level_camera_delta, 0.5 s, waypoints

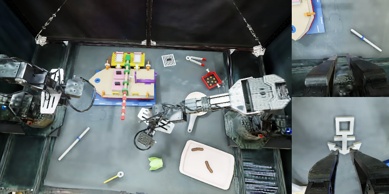R 47 863 189, 1 100 0, -87 1 50, 18. L -282 664 234, 17 99 -1, -6 0 -100, 15. Camera 899, 0 94 35, 100 0 0

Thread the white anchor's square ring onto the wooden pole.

R501521500500500498499 L500500500500500500501
